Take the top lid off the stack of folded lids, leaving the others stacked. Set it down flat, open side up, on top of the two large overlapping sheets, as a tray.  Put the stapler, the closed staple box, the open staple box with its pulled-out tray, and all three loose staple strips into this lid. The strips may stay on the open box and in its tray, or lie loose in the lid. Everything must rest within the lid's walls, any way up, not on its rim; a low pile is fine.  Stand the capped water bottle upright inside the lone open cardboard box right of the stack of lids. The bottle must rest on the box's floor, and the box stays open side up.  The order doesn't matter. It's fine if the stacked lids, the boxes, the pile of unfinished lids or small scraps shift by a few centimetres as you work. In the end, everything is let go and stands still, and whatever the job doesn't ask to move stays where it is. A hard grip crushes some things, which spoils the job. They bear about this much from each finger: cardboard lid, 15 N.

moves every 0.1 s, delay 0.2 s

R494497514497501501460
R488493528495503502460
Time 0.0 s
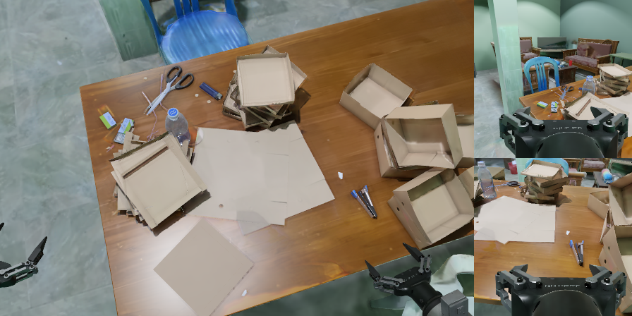C566 R588743301470557576592497539102e606705158 L388708306527528592596499472102e414722169

R479484545494503503460
R475488548491502502460e625432593
R473492554487502502470e609431621
R471492560485503502482e581439638
R473489566485504501494e558421648
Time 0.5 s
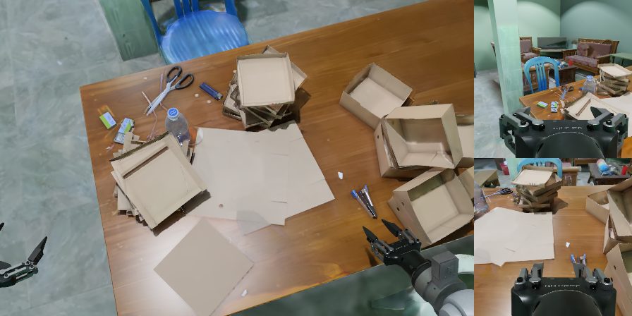C566 R580738320470562572594509532038e633696183 L388708306527528592596499472102e414722169

R477486569486505500500e523463631
R487485570487507498500e496491609
R479482574486508502500e484495607
R472476584486507502500e477479617
R468474593485507502500e469465624
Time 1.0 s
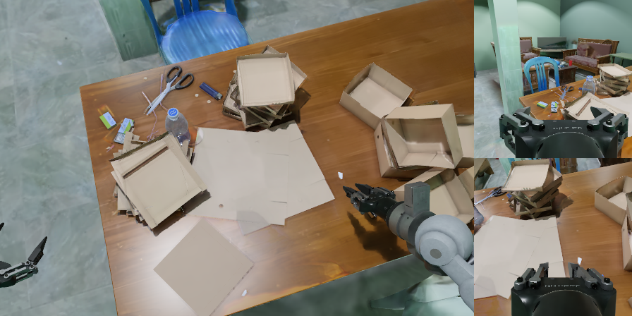C566 R569735343469573562595520523033e650681228 L388708306527528592596499472102e414722169

R466472601486506501500e460452626
R466470608486506499500e451438624
R469470611489506498500e443429617
R473470611492506496500e436422604
R479475605496505495500e433426584
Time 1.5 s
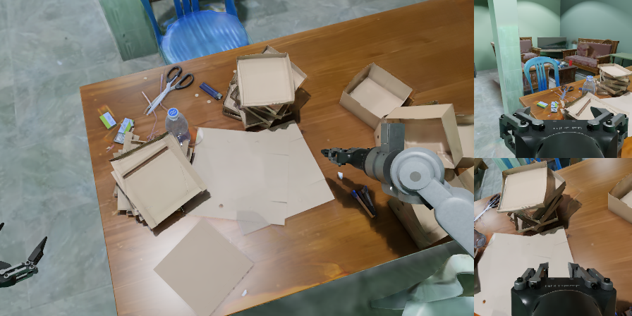C566 R555732370465580549594533514033e638674262 L388708306527528592596499472102e414722169

R484483591500504496500e433440562
R491496565501503497500
R491504549501502498500
R493502537
R495501527e461478515
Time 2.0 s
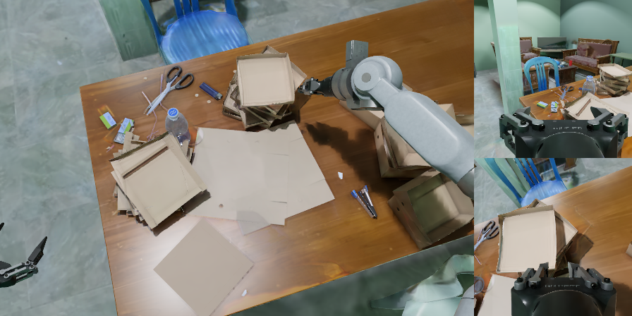C566 R544727408469583547595531509033e613651293 L388708306527528592596499472102e414722169

R500500516e477484508
R504499507
R503499502
hold
hold
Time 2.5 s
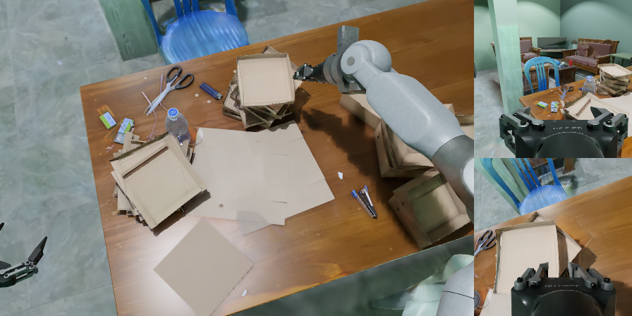C566 R543727415470583548595529508033e601646299 L388708306527528592596499472102e414722169

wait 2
R497508505
R494517509
R494522509
R495519508
R496515508e481504506
R496515507e481504506
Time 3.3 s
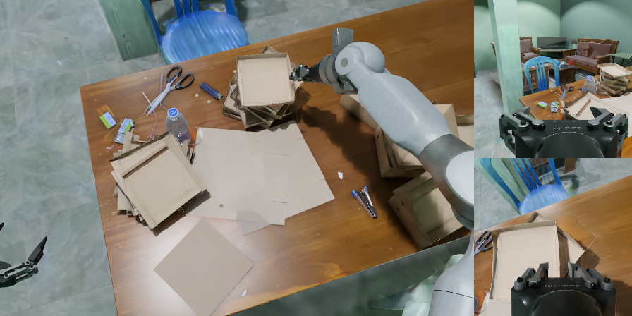C566 R540733419470582548595530508033e596649301 L388708306527528592596499472102e414722169

R498514507
R497513507
R498510503499500499473
R500505501499500499473
R501501501500500500482
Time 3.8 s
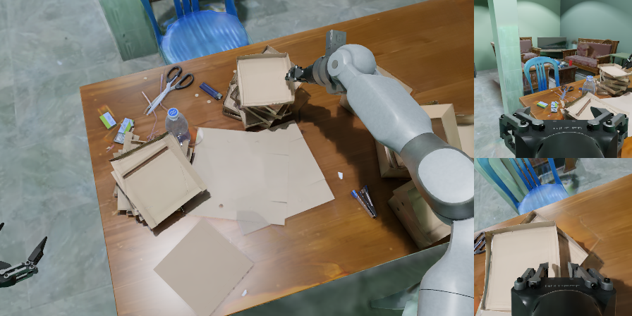C566 R538739422470583547595530508025e589652303 L388708306527528592596499472102e414722169

hold
hold
hold
hold
hold
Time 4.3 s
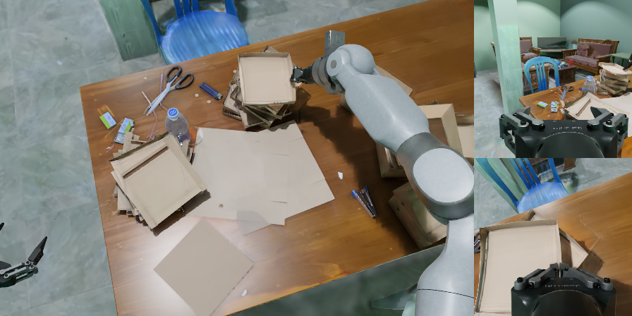C566 R539739422470583547595530508003e590651303 L388708306527528592596499472102e414722169

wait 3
R499488496
R499477493
R496474482500501499500
R495480471499501497500
R490493451497500495500
R488499440496501493500
R486504429495501492500
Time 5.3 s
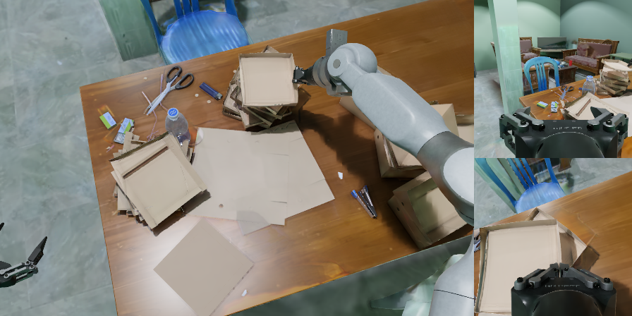C566 R539730411476585547597525504003e598643300 L388708306527528592596499472102e414722169

R486504427495501491500e525498489
R488510428495501491500e522511492
R484516430496501494500
R487533437496500495500
R490545445497500496500e507532502
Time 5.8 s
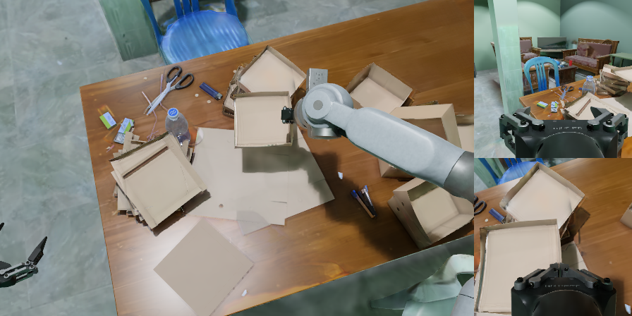C566 R533734378492591541599510497003e608642295 L388708306527528592596499472102e414722169

R496556457498500497500e507546503
R494560464
R496549475
R498539481e500530500
R497528489e501527499
